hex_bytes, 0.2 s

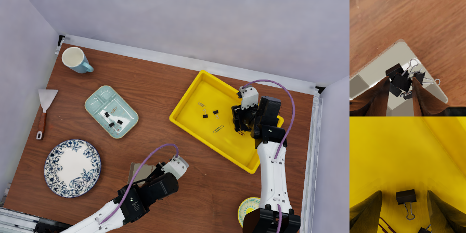R 257 860 178, -17 83 53, 95 0 31, 46. L -44 835 -47, 37 86 36, 70 0 -71, 23. Camera 882, 0 98 21, 100 0 0

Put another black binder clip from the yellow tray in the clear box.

8008008008008008007577FC804802800800800FFF
